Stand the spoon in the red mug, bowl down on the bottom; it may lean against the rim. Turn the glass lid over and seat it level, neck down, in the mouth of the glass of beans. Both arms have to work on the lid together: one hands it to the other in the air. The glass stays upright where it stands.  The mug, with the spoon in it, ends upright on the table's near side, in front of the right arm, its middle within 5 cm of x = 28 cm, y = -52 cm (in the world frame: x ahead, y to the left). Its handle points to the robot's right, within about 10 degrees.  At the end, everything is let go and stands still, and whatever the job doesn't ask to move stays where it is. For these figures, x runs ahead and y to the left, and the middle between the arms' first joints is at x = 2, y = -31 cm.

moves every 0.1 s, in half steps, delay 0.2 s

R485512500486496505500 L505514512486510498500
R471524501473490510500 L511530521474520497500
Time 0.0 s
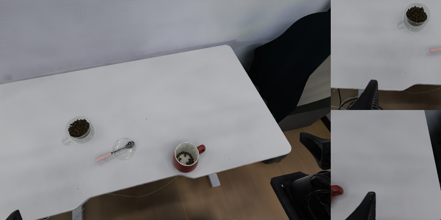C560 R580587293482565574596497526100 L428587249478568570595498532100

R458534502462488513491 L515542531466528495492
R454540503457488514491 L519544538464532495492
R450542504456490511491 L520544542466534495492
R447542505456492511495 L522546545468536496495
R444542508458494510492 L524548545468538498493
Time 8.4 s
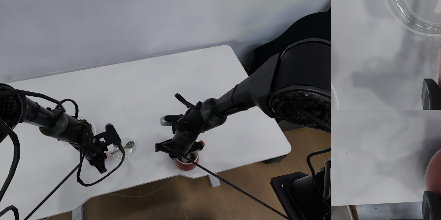C560 R506660301485599496598516509004 L443668298502600499557498418011

R500454500 L482434481
R500464500 L490446481
R498472500 L493460478
R498478500 L495468478494500499490
R498478501 L497474479494500499490
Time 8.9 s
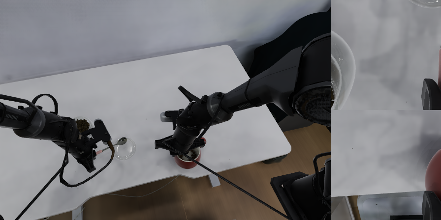C560 R506653301485599496598515509004 L438657297502600502557500418011

R495480503 L499478481
R495480503 L499480481
R496480501 L498480483
R495478503 L498480483
R495480503 L500484484
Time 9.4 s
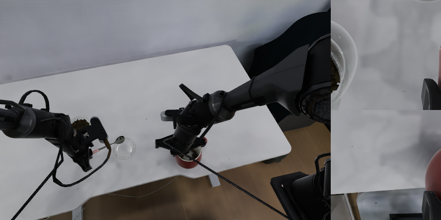C560 R507652300485599496599515509004 L437652296502600501557500418011

R495484503 L500490484
R493486502 L502494484
R493486502 L502496484
R495486503 L502496484
R493488502 L502496484
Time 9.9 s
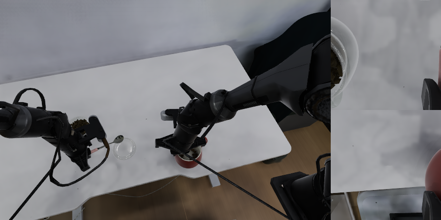C560 R507651300485599496599515509004 L437650296502600501557500418011

R493492502 L501498488
R495496503 L501500494
hold
hold
hold
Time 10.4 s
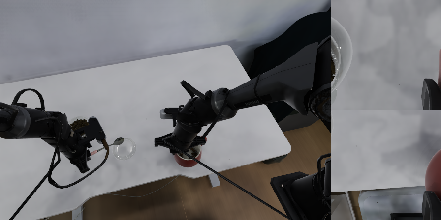C560 R506649301485599496598516509004 L437650294503600499557498418011

R524502520500506500497
R546502539500514500497
R560506548500518500497
R569510555500522500497 L518494503499490498490
R568510557500524502497 L536488505498480493490
R564508556501524502497 L546484507496474491490
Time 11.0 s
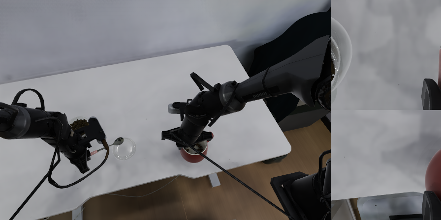C560 R513649306486599497599514503004 L437650294503600499558498418011

R564506556501524502497 L550480515499470489490
R566508556501524502497 L551480517499468489490
R566508556500524502497 L551480519499468489490
R567516554500526502497 L557478519495466486490
R567522554501526502497 L563476520493462486490
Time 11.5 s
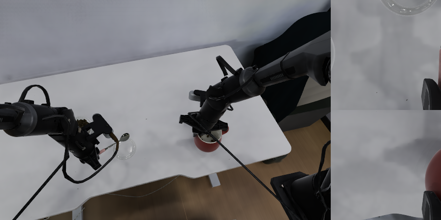C560 R526650317485599499598515487004 L446647294509600496570491430011

R548522537502520500497 L549480517497472489490
R530540518500512500497 L551480517495470488490
R518560503499506498497 L560478517491466485490
R513562497 L569474520490458483490
R513552497 L574474519487456480490
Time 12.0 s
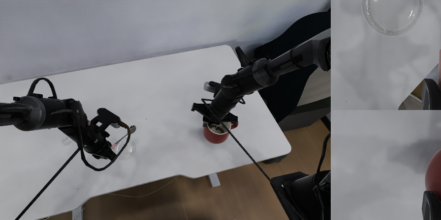C560 R534652326483599502595517475004 L456644296518598494583482447011

R513534497 L576476517485458480490
R513522497 L577476515484458481490
R513516497 L577478513482460481490
R514516495 L575478513480460481490
R514516495 L575478515478460480490
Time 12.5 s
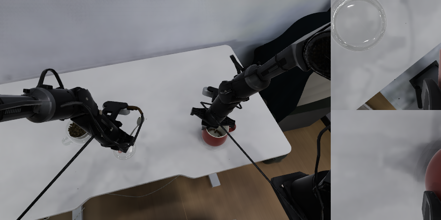C560 R534658326483599502595517475004 L471638299532594492591467475011

R512512495 L577478515476462480490
R507508498498502500533 L577478515476462481490
R502504499500500500533 L577478513474464481490
R500502500500500500522 L577476513474464481490
L577476513472464480490
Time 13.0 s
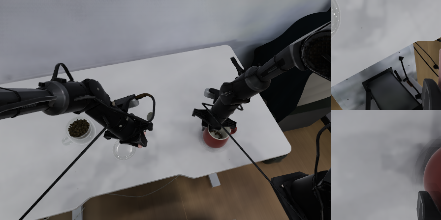C560 R536660326484599502595516474023 L485634302546588489589454506011

R501472496 L575476513472466480490
R503442497 L571478514472470480490
R503438497 L555484510479478486490
R523436489499496498507 L555484510479478486490
R542436488499492496507 L561482511475476485490
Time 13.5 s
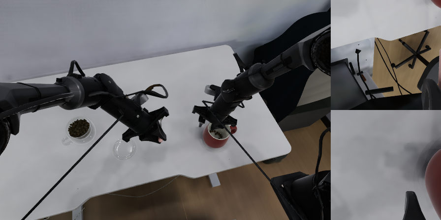C560 R535655327483598504595517473035 L499629304560579487577447535011

R542450490499492496500 L551484511481480487490
R557466488500488494515 L546486507482484489490
R572476485502486492515 L544486507482486489490
R586478485504482491507 L549484508480484489490
R567482488504484493500 L539488508484486490490
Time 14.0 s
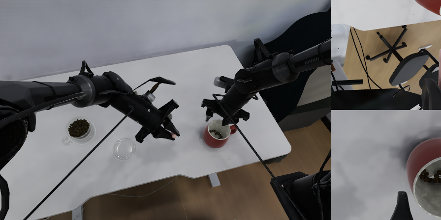C560 R543645326484599504596517476053 L508626306568572485567447552011

R567480488506486491515 L539488508482486489490
R573478488506486491515 L543486509482486489490
R585478489509486490507 L549484508478486488490
R567482490506486493500 L542486505482488489490
R567482490508488492515 L540486504482488489490
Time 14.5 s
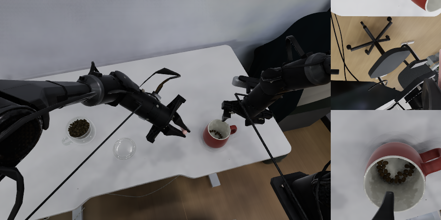C560 R558641324488599508598513484070 L515624307574565485557450565011

R573480490511488490515 L542486507482488489490
R585478489513488489507 L547484508478486488490
R566482494511490490500 L540486506482490489490
R565482498513490489515 L540486506482490489490
R565480498514492487515 L540486506482490489490
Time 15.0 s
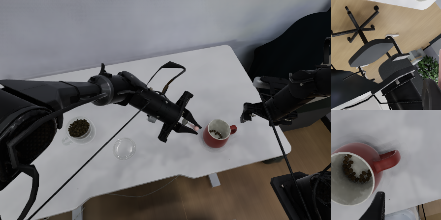C560 R573637322492599513599509490085 L522622308580558484547456576011

R565480498514492487507 L540486506482490489490
R556482498513494489500 L536488505484492490490
R548486500511494490500 L530490504487494493490
R529490501508494494500 L530490504485494492490
R514494503505494495500 L530488504485494492490
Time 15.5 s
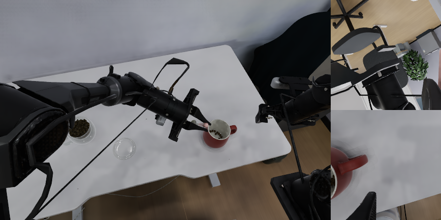C560 R585634321498598520600503493099 L528620310584552484539462584011

R505494503 L530488504485494492490
R503496503 L528490503487494493490
R503496503 L526490503489496493490
R503496503 L526490503489496493490
R501496502 L526490503489496493490
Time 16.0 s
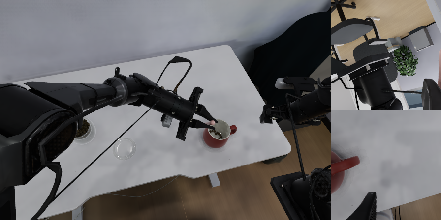C560 R587634321500598522600501495099 L533619310587547484534468588011

L520492501491496494490
L515494500495498497490
L510496501
L508498500
L508498500
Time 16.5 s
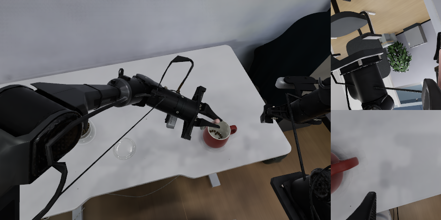C560 R588633322500597523600501496099 L535618311588544485530471591011

L508498500
L506498500
L504498499
hold
hold
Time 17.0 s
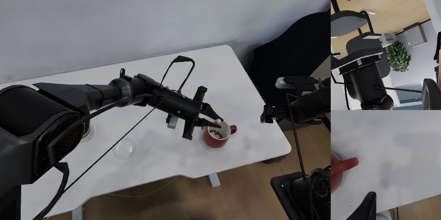C560 R588633322500597523600501496099 L536618311588544485530471591011

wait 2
L530506504
L558510509
L572514508
L566534515
L558552523
L532572529
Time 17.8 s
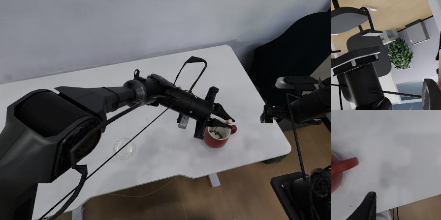C560 R588633322500597523600501496099 L545619311589543482532472591011

L512580528
L498566524
L494556525
L491546527506496500490
L491542527506496500490
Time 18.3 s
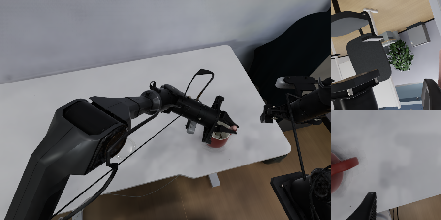C560 R588633322500597523600501496099 L551633313588543481532474591011

L492536523
L493528519
L494522517
L494520515
L495518513
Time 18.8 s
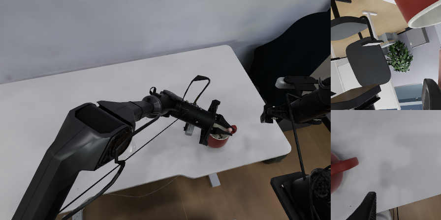C560 R588633322500597523600501496099 L551641315589543482531473591011

L495518511
L495520513
L493514513
L493508513
L493504513
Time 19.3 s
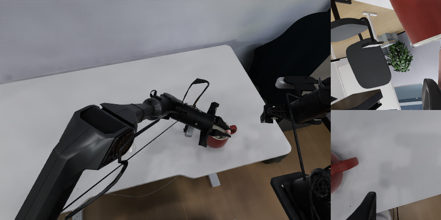C560 R588633322500597523600501496099 L551644315589543482531473591011

L495502513
L495502513
L496502509
L496502507
L499502504
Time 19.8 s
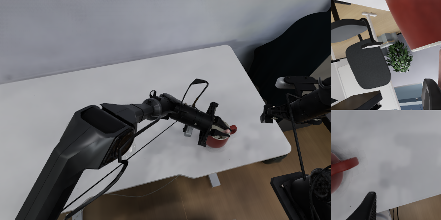C560 R588633322500597523600501496099 L550645316589543483531472591011

hold
hold
hold
hold
L500500500500500500526
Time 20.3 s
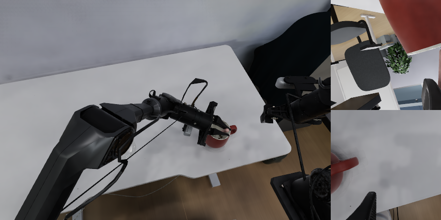C560 R588633322500597523600501496099 L550645316589543484530472591011

L500500498500500500526
L500500500500500500519
L500500498
L499500498
hold
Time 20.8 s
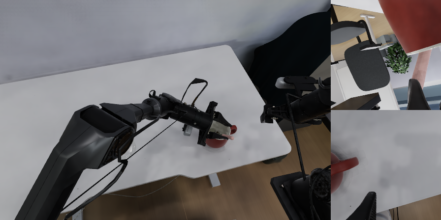C560 R588633322500597523600501496099 L550645317589543484530471591036

hold
L483474502
L467448506
L456428511
L463442507
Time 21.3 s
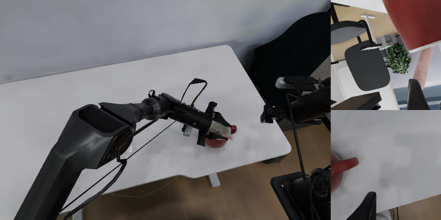C560 R588633322500597523600501496099 L549644316589544484530472591036

L452454509496502499505
L442460508492500500505
L431458511490500499500
L450468508492500498500
R478500496496492501500 L448470511494498499506
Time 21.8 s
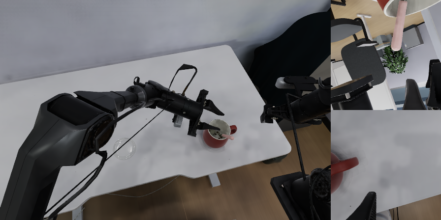C560 R588633322500597523600501496099 L540632320589543487528471592040

R456498495493482502500 L440470509492498498506
R440498493491474504500 L428466515493496496500
R453496496491482502500 L444474510493498496500
R452496496491482502500 L441474514495496497507
R443498496491480502500 L437472513494494499507
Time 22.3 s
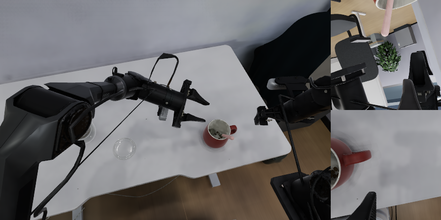C560 R581633321497598521600501507099 L528626325590541490523474594045

R434500493489476503500 L428466515495494497500
R450502493489482501500 L446472511495496497500
R448502493489482501500 L443472512497494497507
R440502491489480501500 L439470513497492497507
R430500490489476501500 L428466517497490497500
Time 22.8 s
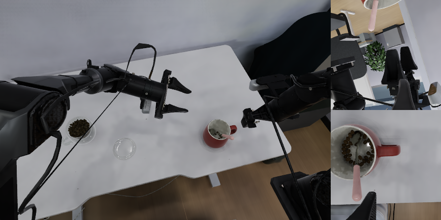C560 R570632320493598517597502524099 L515621331592540496515475596053

R448500493489484501500 L446474511497494497500
R444502492492482500500 L443474512497492497506
R437502490492480500500 L439472513497492497506
R424500489492474500500 L430466515497490497500
R444502492492482500500 L446474509497492497500
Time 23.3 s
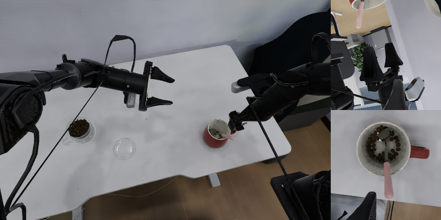C560 R558631319491599512592504539099 L502615336592538504506474596062

R440502491494482500500 L444474510499490498507
R430502490494480499500 L439472513499488498507
R418500489496474499500 L430466517501486496500
R438502492496482499500 L448472511499490496500
R438504490496484499500 L445474513501490496507
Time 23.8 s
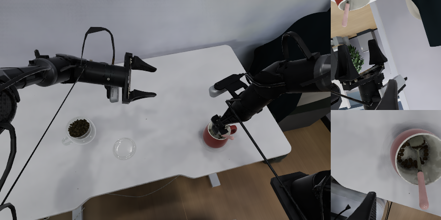C560 R543631318489599508583505555099 L489610341592537514496473596069

R432506491496482499500 L440470516501488496507
R418508489496478499500 L431464520501484496500
R438508490498484500500 L449470514501488496500
R440510491498484500500 L447470515501486496506
R432512491499482498500 L442468518503484497506
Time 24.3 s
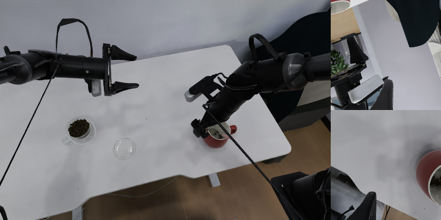C560 R528631316487599507573505568099 L476604346590537525486471594076

R420514492500480498500 L430464523503480495500
R440512491499486498500 L446472517503484497500
R444516492500488498500 L444472519503484497507
R438520492500486498500 L439470522505482497507
R425524493500484500500 L429464527505478497500
